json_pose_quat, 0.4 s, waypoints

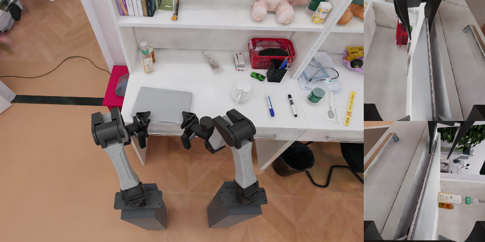R 410 9 33, 62 74 -28, 20 20 96, 44. L 417 201 31, 53 -82 -22, -26 8 -96, 42. Camera -170 47 959, 51 -2 -86, -3 -100 0
{"right": {"position": [0.410, 0.009, 0.033], "rotation": [0.198, 0.283, 0.748, 0.567], "gripper": 0.044}, "left": {"position": [0.417, 0.201, 0.031], "rotation": [0.124, -0.286, 0.725, -0.614], "gripper": 0.042}}

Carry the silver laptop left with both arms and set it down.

{"right": {"position": [0.389, -0.011, 0.022], "rotation": [0.148, 0.346, 0.761, 0.529], "gripper": 0.042}, "left": {"position": [0.405, 0.234, 0.027], "rotation": [0.163, -0.393, 0.732, -0.533]}}
